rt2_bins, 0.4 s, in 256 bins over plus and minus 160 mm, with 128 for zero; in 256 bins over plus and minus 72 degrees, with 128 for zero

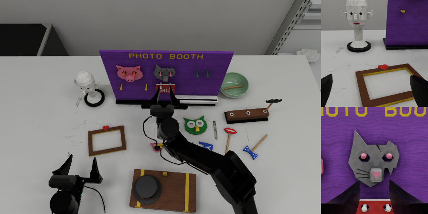R 490 -4 199, 98 -2 21, -2 -100 0, 36. L 241 299 99, 99 -4 -11, -4 -100 2, 88. Camera 5 0 908, 49 1 -87, 1 -100 -1

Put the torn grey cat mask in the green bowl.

0 138 127 128 128 128 128 148 128 128 128 128 128 128 0
